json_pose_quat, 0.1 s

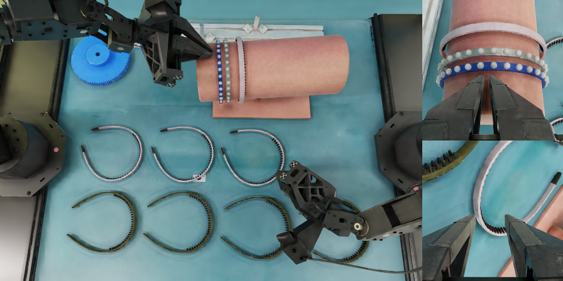R -65 -142 47, 45 45 -77, 51 57 64, 26. L 152 24 211, 5 -84 -53, -100 -5 -1, 0. Camera -149 2 690, 26 3 -96, 1 -100 -2
{"right": {"position": [-0.065, -0.142, 0.047], "rotation": [0.137, 0.341, 0.876, 0.312], "gripper": 0.026}, "left": {"position": [0.152, 0.024, 0.211], "rotation": [0.329, 0.635, -0.604, 0.353], "gripper": 0.000}}

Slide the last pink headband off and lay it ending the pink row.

{"right": {"position": [-0.066, -0.144, 0.075], "rotation": [0.145, 0.284, 0.910, 0.266], "gripper": 0.027}, "left": {"position": [0.151, 0.027, 0.199], "rotation": [0.324, 0.638, -0.609, 0.341]}}
